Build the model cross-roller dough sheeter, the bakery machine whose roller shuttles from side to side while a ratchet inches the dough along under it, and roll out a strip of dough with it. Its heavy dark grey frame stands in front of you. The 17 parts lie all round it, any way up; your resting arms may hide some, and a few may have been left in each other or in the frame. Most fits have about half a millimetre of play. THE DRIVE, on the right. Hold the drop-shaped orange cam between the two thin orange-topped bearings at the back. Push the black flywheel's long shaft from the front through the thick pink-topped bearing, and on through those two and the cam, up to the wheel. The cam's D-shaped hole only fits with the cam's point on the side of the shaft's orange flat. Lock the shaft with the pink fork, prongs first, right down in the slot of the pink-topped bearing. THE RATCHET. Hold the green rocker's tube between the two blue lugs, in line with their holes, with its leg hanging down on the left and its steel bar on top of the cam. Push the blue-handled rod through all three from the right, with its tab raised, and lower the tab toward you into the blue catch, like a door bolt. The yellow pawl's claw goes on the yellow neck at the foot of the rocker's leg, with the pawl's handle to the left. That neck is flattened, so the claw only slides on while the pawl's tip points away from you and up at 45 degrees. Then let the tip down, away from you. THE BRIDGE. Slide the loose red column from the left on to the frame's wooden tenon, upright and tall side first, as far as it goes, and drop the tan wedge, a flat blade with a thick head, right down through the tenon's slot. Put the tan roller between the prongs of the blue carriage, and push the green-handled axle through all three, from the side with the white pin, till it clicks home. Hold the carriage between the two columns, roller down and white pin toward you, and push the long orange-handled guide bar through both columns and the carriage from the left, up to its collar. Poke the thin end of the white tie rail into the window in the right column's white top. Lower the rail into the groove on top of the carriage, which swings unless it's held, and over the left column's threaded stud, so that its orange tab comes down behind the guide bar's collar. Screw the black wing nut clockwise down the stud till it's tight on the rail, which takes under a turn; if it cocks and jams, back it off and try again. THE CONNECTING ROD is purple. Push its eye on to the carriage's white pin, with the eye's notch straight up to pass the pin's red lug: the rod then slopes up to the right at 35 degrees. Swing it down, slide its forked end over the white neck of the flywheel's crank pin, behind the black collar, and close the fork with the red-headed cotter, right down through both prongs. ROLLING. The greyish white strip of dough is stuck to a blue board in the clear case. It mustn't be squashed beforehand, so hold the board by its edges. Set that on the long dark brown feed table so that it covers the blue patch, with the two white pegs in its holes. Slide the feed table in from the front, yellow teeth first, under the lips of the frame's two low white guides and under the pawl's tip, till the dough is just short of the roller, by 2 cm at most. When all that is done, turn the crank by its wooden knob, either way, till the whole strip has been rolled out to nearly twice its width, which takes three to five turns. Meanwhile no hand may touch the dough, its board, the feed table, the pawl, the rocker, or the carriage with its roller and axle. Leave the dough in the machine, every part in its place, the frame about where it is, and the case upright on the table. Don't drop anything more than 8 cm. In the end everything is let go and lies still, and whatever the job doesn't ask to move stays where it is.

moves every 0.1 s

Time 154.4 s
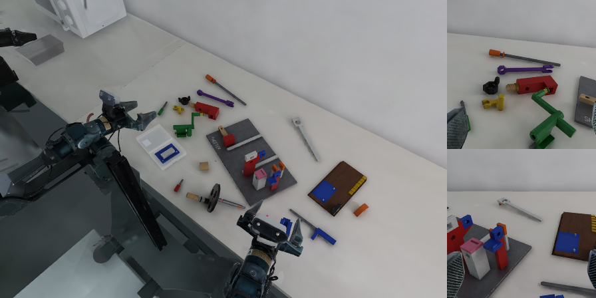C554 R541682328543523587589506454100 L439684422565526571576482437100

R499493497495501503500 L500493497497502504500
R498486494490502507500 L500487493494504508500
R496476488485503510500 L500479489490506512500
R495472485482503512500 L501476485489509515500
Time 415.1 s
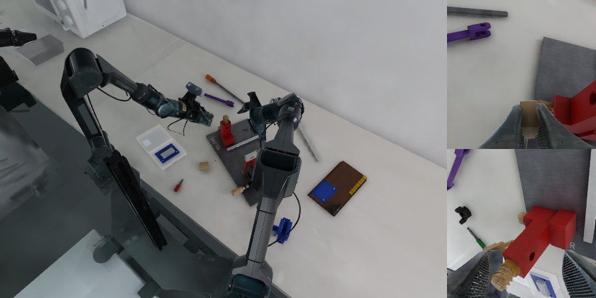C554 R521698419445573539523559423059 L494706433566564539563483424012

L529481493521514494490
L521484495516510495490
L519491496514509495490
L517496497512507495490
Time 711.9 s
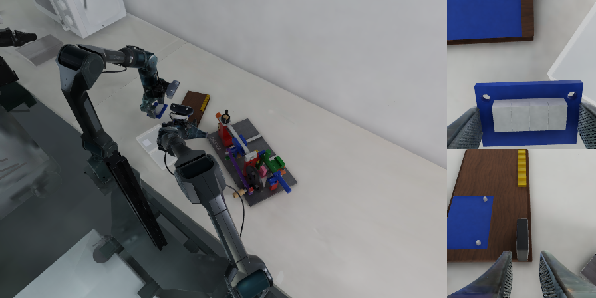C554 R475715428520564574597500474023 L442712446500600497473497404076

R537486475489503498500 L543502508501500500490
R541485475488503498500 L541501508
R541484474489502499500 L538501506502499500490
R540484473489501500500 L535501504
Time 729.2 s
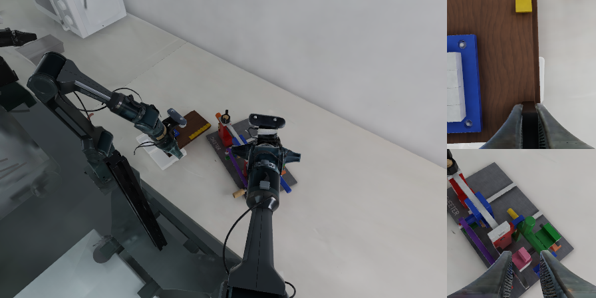C554 R533664364514575565598496483023 L459713399516596523568506427011

L497497469500515496490
L500497466499515496490
L503498462498515496490
L505497461498515497490
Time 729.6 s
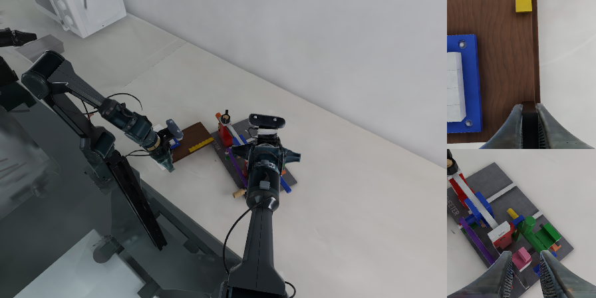C554 R533664364514575565598496483023 L458713387521596519554504416011

L506499459497514498490
L506501457496514499490
L508502453496514499490
L508500466496509499490
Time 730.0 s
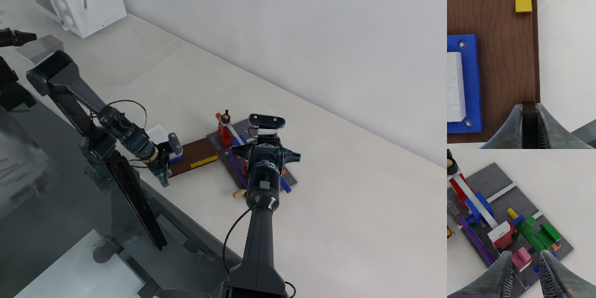C554 R533664364514575565598496483023 L459715375523596513540503408011

L513503468497507499490
L517506468497507500490
L516505472497506500490
L520503482497502499490
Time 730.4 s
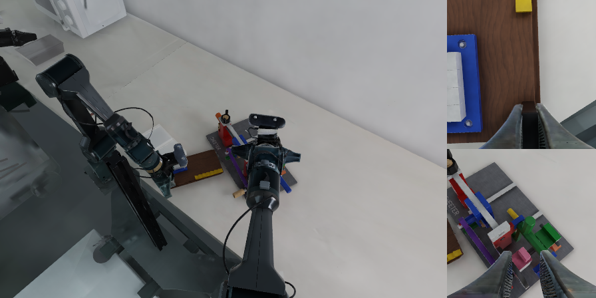C554 R533664364514575565598496483023 L463717368522597510534502406011

L522502490498498499490
L518500494
L519500496499497498490
L519500497499496498490
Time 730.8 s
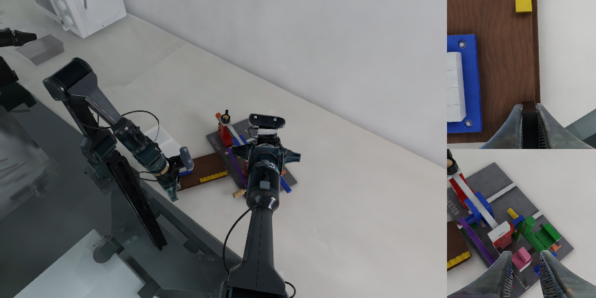C554 R533664364514575565598496483023 L467719366521597510536502407011

L520500497499496498490
L516498497499497498490
L514498497499498498490
L514498498499498498490
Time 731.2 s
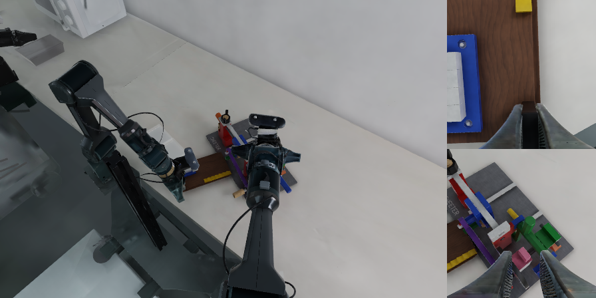C554 R533664364514575565598496483023 L471720366521597510539502408011

L514498498499498498490
L515498497499498497490
L515498497499498497490
L514498497499498498490
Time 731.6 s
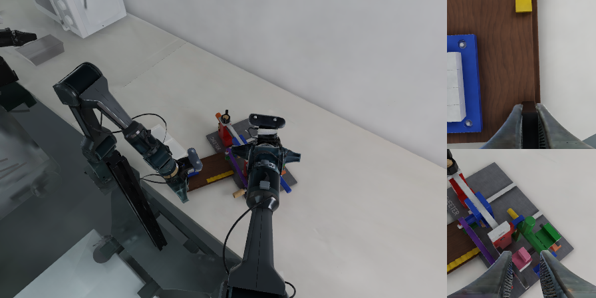C554 R533664364514575565598496483023 L473721366521597511541501409011

L511497498
L508496498
L505496498
L505496498
L505496498
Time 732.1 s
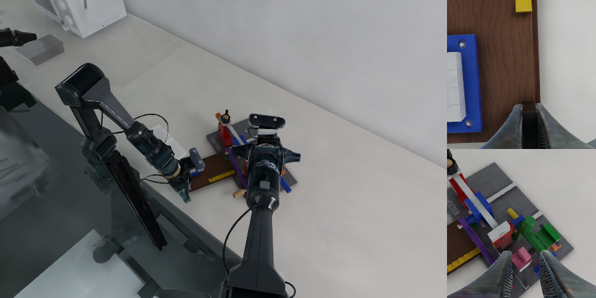C554 R533664364514575565598496483023 L475721366521597511542501409011

L504497498
L502498499
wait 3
L503501501
L505503503500502501490
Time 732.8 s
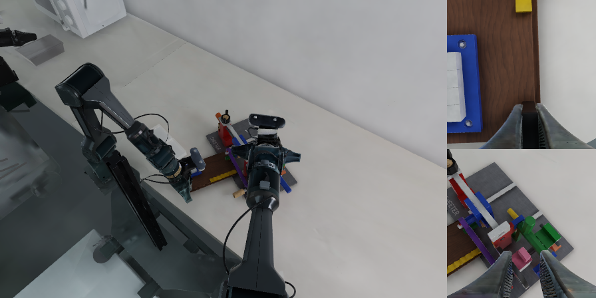C554 R533664364514575565598496483023 L476720366522597510542500409011

L505503503
L503503501
L503502501
L506502502
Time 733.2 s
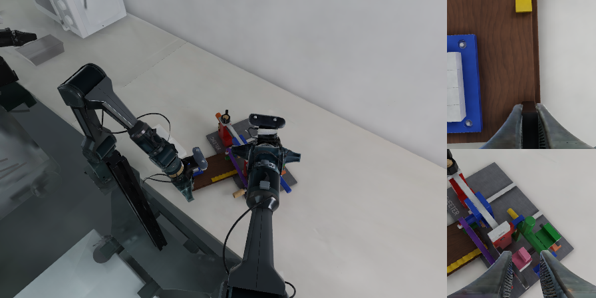C554 R533664364514575565598496483023 L477721367521597510541501409011

L508501503
L509501503
L506501501
L503501500
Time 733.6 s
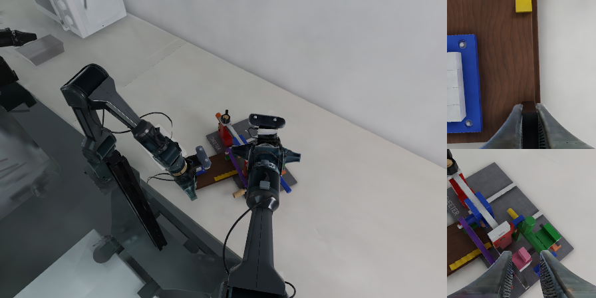C554 R533664364514575565598496483023 L479721368521597510541501409011

L500501501
L498502503
L497502505
L497502506
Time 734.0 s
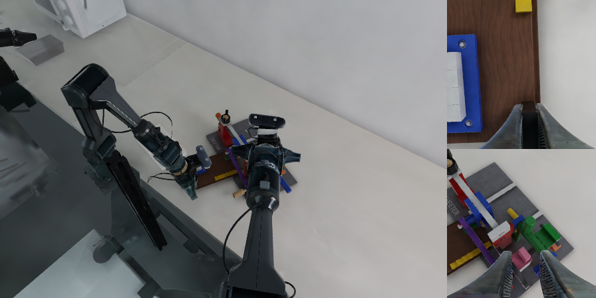C554 R533664364514575565598496483023 L479721368521597510541500409011

L496501504
L496501503
L497501502
L497501502
L499501502
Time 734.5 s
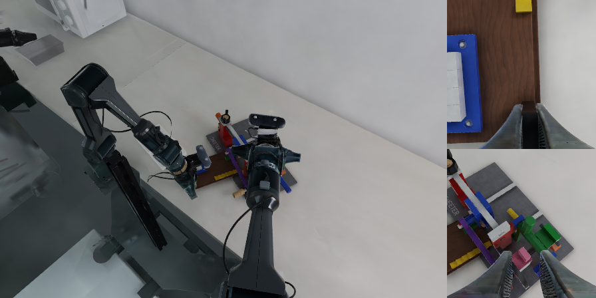C554 R533664364514575565598496483023 L479721369521597510540500408011

L501501503
L503501502
L505501501500498500490
L507501500500496500490
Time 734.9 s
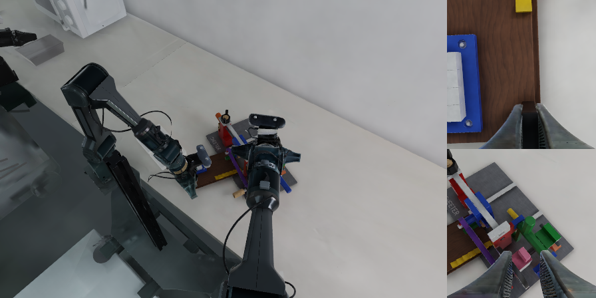C554 R533664364514575565598496483023 L480721369522597509540500408011

L508501499500496500490
L508501499501495500490
L508501499501496500490
L506501500501496500490
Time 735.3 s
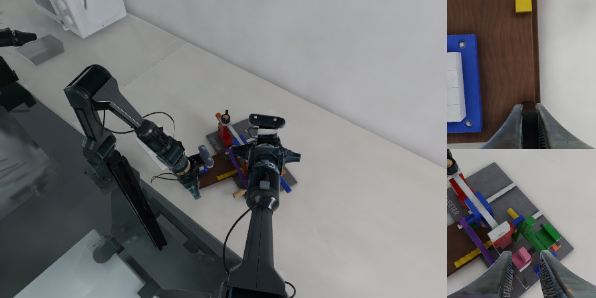C554 R533664364514575565598496483023 L482721368522597510543500410011

L504501500
L503501501
L502500501
L502500501
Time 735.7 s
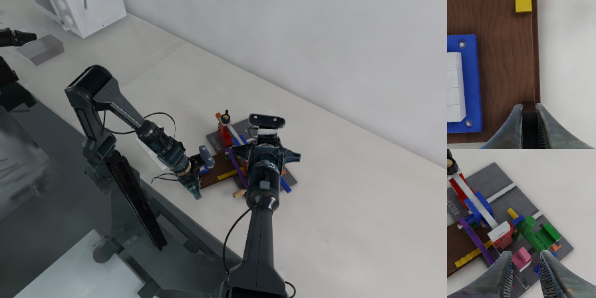C554 R533664364514575565598496483023 L482721368522597510544500410011

L502501501
L502500501
hold
hold
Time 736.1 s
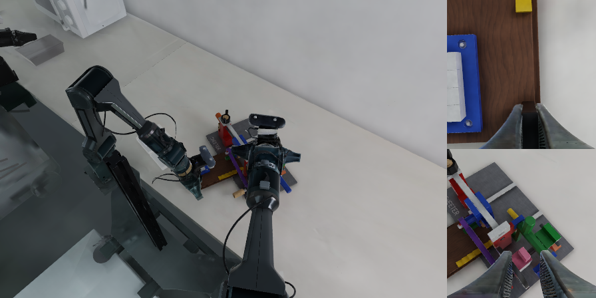C554 R533664364514575565598496483023 L483721368522597511545500410011

hold
L505500502
L509500503500499500490
L512501503501498500490
L513501503501498499490
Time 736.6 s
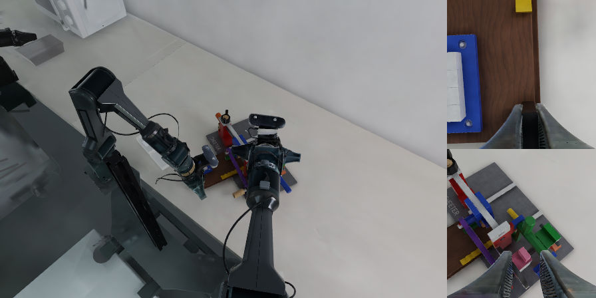C554 R533664364514575565598496483023 L486721369522597511546500411011

L515501506
L517501508
L520500511
L522500513
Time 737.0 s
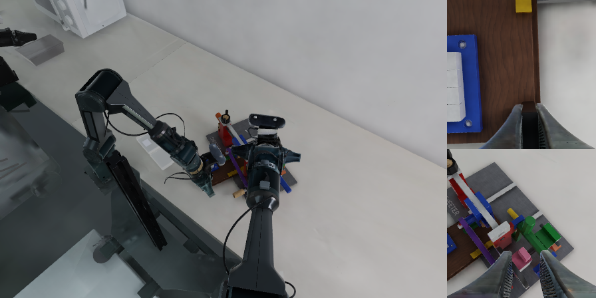C554 R533664364514575565598496483023 L492722371523596513548500412011

L522500512
L522501512500501500490
L522501512
L521500512
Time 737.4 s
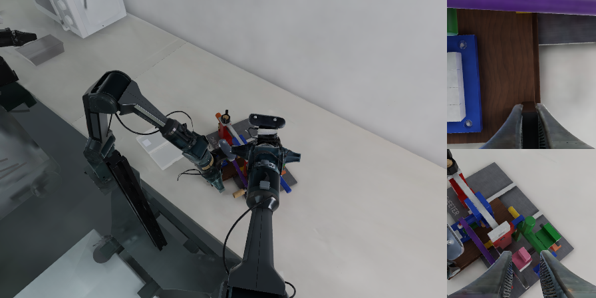C554 R533664364514575565598496483023 L500722376524596513548500412011

L515500508
L511500506
L509500505
L506500503
